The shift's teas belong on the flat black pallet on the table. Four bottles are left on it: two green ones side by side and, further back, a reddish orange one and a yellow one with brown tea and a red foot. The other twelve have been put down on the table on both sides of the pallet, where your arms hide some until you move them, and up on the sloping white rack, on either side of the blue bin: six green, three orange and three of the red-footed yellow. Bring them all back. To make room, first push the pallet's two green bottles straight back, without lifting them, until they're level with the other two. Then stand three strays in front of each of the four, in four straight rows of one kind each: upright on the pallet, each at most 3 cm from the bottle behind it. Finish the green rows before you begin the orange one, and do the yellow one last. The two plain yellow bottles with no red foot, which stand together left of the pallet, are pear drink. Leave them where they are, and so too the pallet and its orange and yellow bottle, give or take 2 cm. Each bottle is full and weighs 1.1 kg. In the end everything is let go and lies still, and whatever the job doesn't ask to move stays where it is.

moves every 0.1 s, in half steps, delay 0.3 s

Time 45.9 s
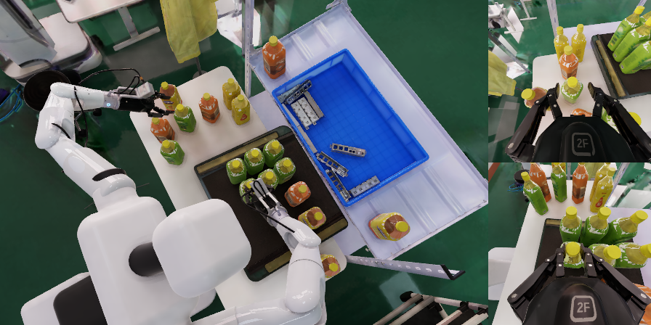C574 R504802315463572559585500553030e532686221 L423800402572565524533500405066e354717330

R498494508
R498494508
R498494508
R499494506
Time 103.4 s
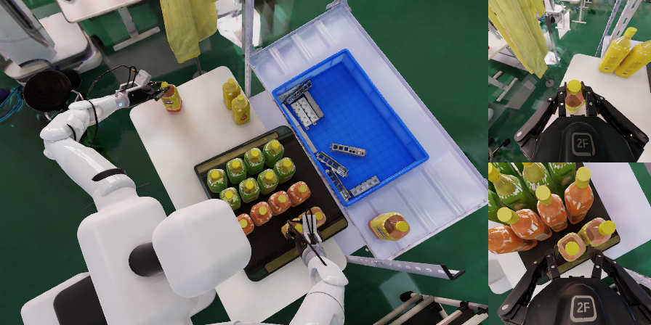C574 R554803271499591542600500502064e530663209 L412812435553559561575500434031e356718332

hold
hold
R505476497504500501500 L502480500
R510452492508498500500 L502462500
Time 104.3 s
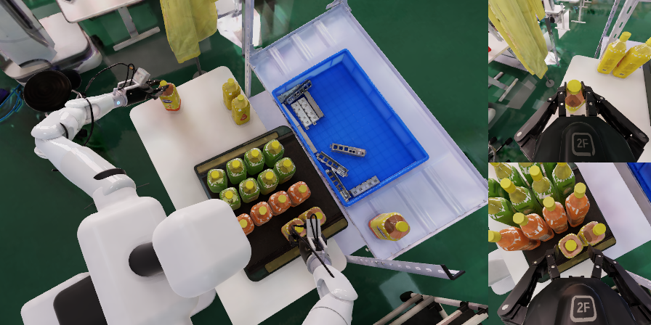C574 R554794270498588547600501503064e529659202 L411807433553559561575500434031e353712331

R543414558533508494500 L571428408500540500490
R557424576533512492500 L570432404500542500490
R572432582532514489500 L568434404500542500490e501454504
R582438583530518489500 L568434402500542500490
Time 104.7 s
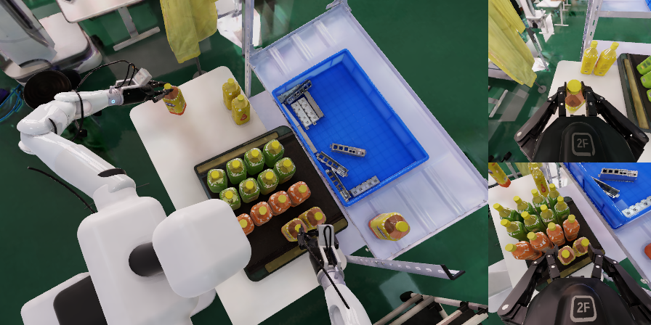C574 R560770274500575566600499502064e527656185 L422793419566558547559500419031e350700331

R587440582527520490500 L572430405500542498490
R588438576525520490500 L572432405500542498490
R591436572525522490500 L570434402499542498490
R595436565523524491500 L570434402499542498490
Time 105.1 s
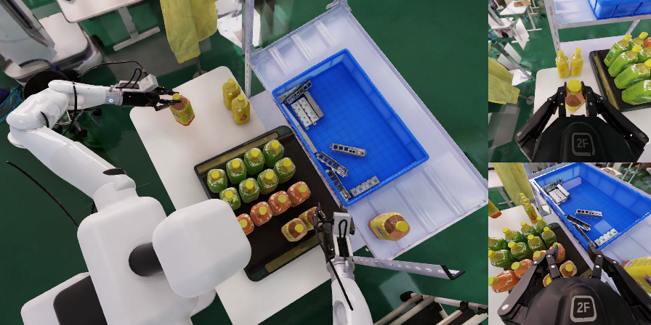C574 R575756291513559580599492490064e529662180 L436781400576559526532500405031e351690332

R596436559523526491500 L572434401500542498490
R598432554522528493500 L572432401500542498490
R599434548523530498500 L571432400499544498490
R606432537521536499500 L571434400500544498490
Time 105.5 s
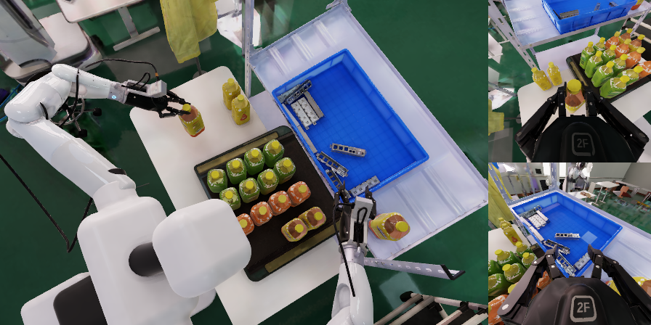C574 R592744303528545585596487476064e532670180 L447770382581559505506500400031e354683335

R604434530521540505500 L571436398500542498490
R592440511517540513500 L571438398500542498490
R582448496514538518500 L572438396499544498490
R555456477507532520500 L574444395499546498490
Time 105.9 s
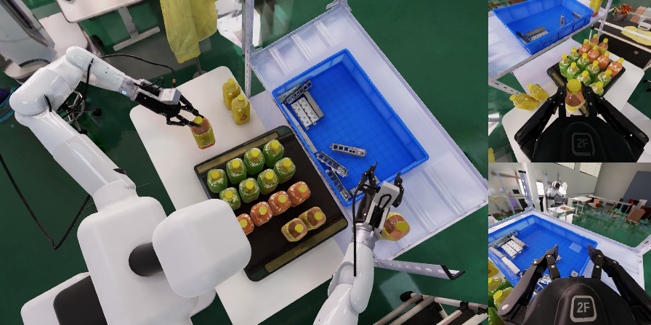C574 R616728314551528581586490450064e536683185 L463756360578559478473499404031e361680342

R531458467502526523500 L577448392499546496490
R504466443498520524500 L582458389500546494490
R484478426492516525500 L585460383500546492490
R467500401483512525500 L590456378501546490490
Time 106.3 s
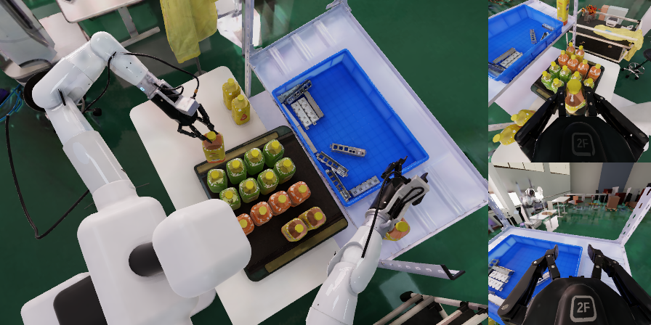C574 R630718311567530568570505429064e536684192 L475746340566560456446498416031e373686352

R456512388480508524500 L596448382503544488490e638492533
R452528381477508519500 L594450381503540486490
R454532381477508517500 L585462383500534492490
R459530395478506513500 L574476380500532494490
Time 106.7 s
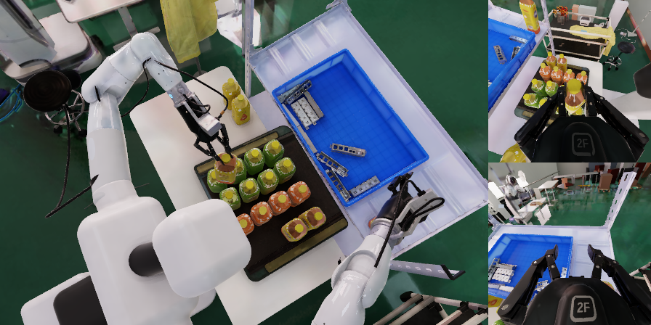C574 R626715294567547558562509422065e533669187 L488744318550560437424495435031e397699362

R467524401481506510500 L571478375499530496490
R475518428486504505500 L571482375497524495490e608478482
R485512447491504504500 L569488373497522495490e601478476
R492504475 L564498386498518493490
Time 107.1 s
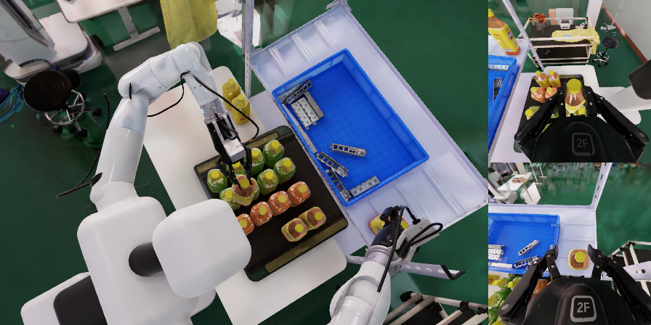C574 R618721271564563545557502418065e528661178 L503740295535560428411498455031e422698364

R497500495 L560506393497514495490
L551530414497508497490
L543546426497506497490
L544572441
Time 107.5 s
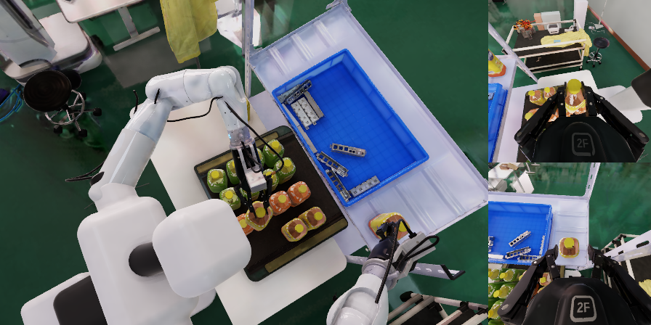C574 R615724261563567540555498417065e526659174 L513741275526559424406498467031e440696360

L544592447497498497490e527554476
L539606458496494499490e514564479
L535612468496492499490
L533612477496492499490
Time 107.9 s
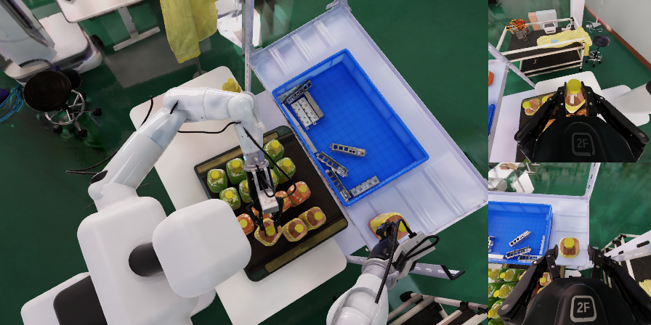C574 R615724261563567540555498417065e526659174 L522756260523559423404500472031e452704353

L531610483496490501490
L528592488496490501490
L523578489496494499490
L519552490
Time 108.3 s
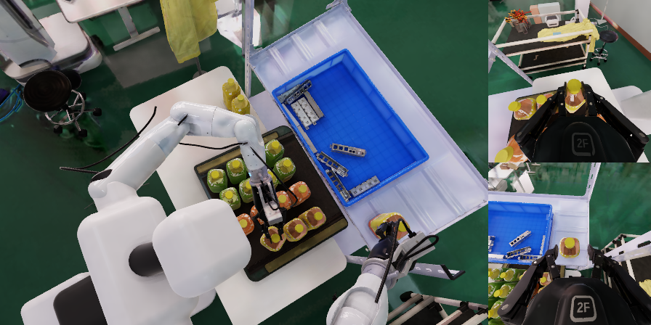C574 R615724262563567540555498417065e526659174 L528778256526559424405500468031e453716350

L517536492
L515516491
L513508491
L511502490
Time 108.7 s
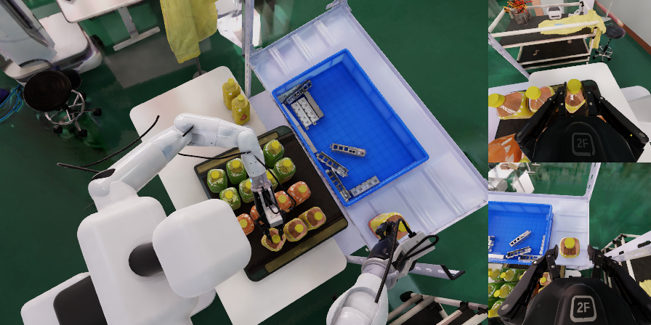C574 R615724262563567540555498417065e526659174 L531798255528560425406499465031e453726344

L510498492
L510492492
L508490494
L507490496
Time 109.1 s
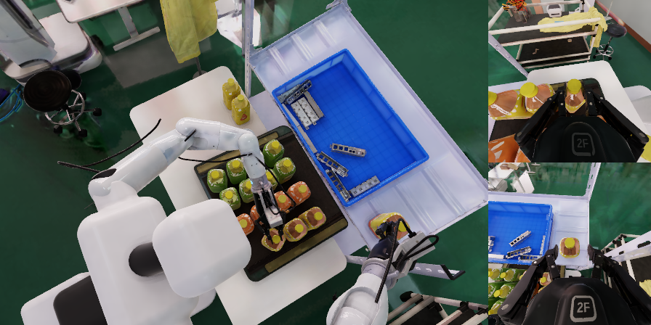C574 R615724262563567540555498417065e526659174 L531803255528559425406499465031e454729342

L505492495
L505492495
L507490496
L505492495
L505492497
L505492497
L505494497
L502494499
L502496499
hold
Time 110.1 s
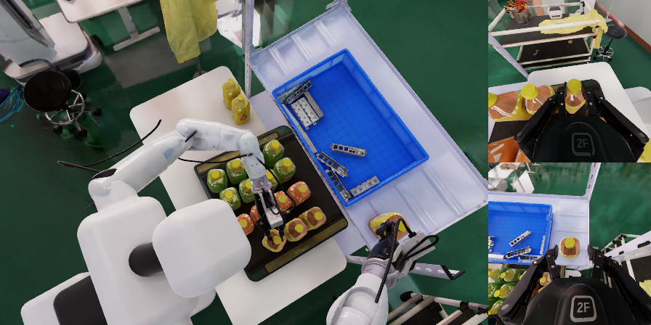C574 R615724262563567540555498417065e526659174 L532802255529559424407499464031e454730341

hold
hold
R501504502498492500500 L501502502500498500536
R503510505499484498500 L501504502500498500536
R508526508500482500496 L497510503502500500531
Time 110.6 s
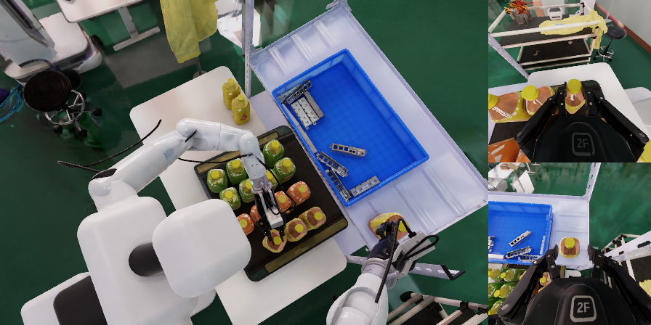C574 R615724262563567540555498417065e526659174 L532802254529558424407500464031e454730341

R512536511498478501500 L488522507505500503512
R518544519500486502491 L488522507
R523552522503496503493 L487522509
R517546521500498500490 L489522512
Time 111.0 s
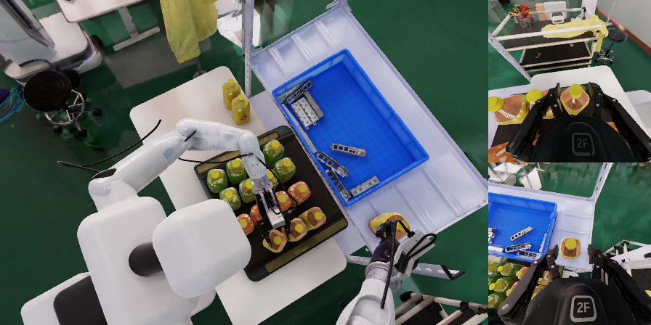C574 R616725263560566545564495423064e527662172 L534799253531556423407500463064e454730342

R515534514500500500493 L492516506
R509516506500500500460 L493510502
R502508499500500502460 L496506501
R500504500500500500460
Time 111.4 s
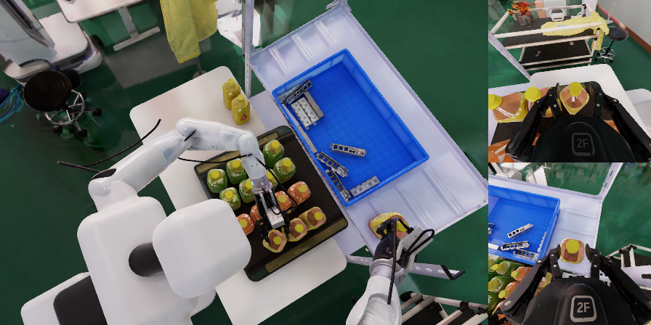C574 R620735267556567549569495428053e530668174 L533801254530558424407500463066e453730342

R500504500500500500471
R500504500500500500471
R498504500500500500471
hold
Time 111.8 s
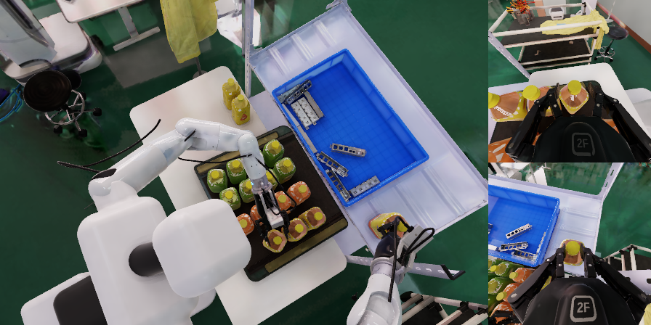C574 R621736268556567549569495428030e531669175 L533802254530558424407500463066e453730342

hold
hold
hold
R499486498 L495482513
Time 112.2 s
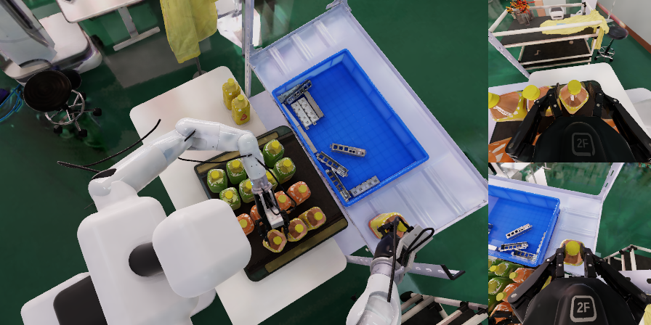C574 R621736268556566549569495428030e531669175 L533802254530558424407500463066e453729342

R497468497500500502490 L489462528
R500462500495502511490 L477454560500496498500
R508456508493502519490 L464456584500492498500
R504448517496498516490 L447468610502486500500
R498444524501496511490 L441472621502482500500
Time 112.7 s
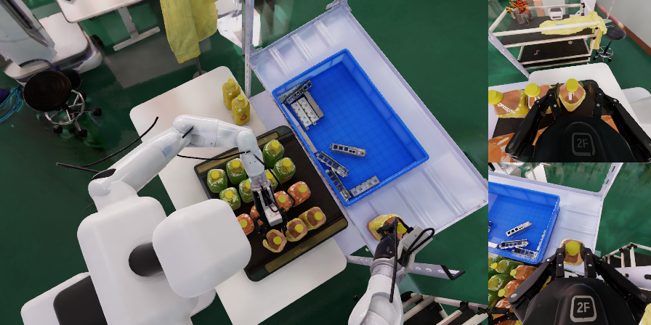C574 R620736266554570547569495428030e531667177 L530798258529558424407499463066e450727345

R477452517503488503490 L433480627504482501500
R461460507504484499490 L429484626503482503500
R440476491504476499490 L429484626503480503500
R435486479505470497490 L429484626503478503500
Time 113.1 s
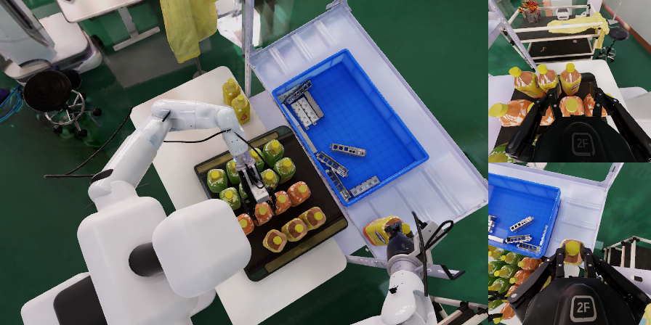C574 R619732266545578544571499430030e531663191 L520791278536559428410500456066e433722356

R420502467507466498490 L426484624505478503500
R409514461507464498490 L424484623505476503500
R403526459506462500490 L422482621505476503500
R405532460506462500490 L422484623507474506500
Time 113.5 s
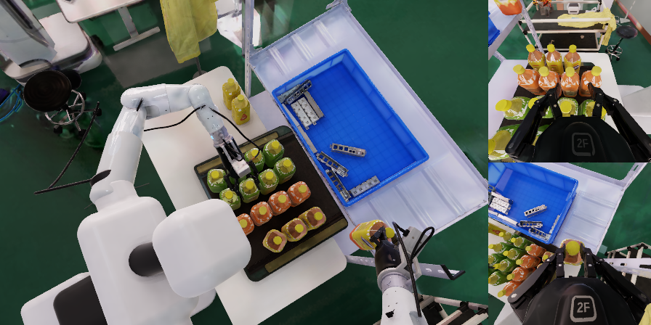C574 R605733262534579551584499445030e530665179 L505787302544561434417500444066e412714361

R408536462506464500490 L422482623506474508500
R408538464506464500490 L422482621507474506500
R408540464506464500490 L424480621505474505500
R410540465506466500490 L420480620505474505500
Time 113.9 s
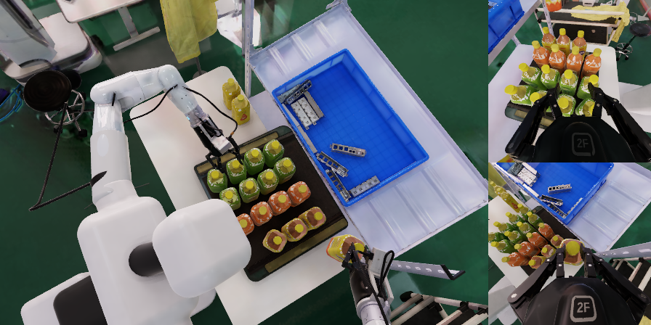C574 R585743252518579559596500471030e526673161 L490784325552565444427499432066e394705361

R409542467506466500490 L429480610505476505500
R409542469506464500490 L436480599505478505500
R406544470506464501490 L456484576503484503500
R406546472506464501490 L472486555502488500500
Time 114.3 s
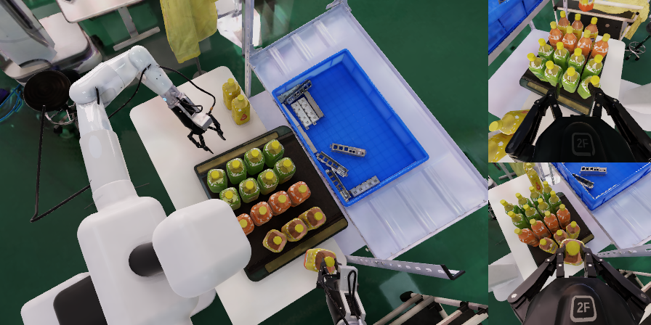C574 R565756242501579562600500498030e521681150 L474781348557569456439499420066e384698359

R403550477506464501490 L489490526502494499500
R402552481504464501490 L499494510
R404550496504464501490 L501498502
R407550510506464501490
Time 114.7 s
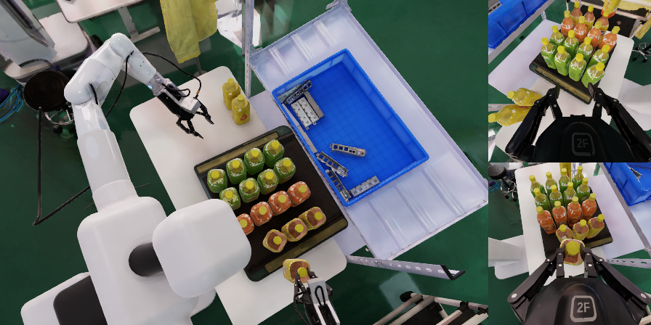C574 R545769233484578560597500526030e518687145 L465778362559571463448499415066e382697358

R414548532506466501490
R416548545504468501490e529508534 L503498503
R432542563504472499490e536508546
R446538573504476501490
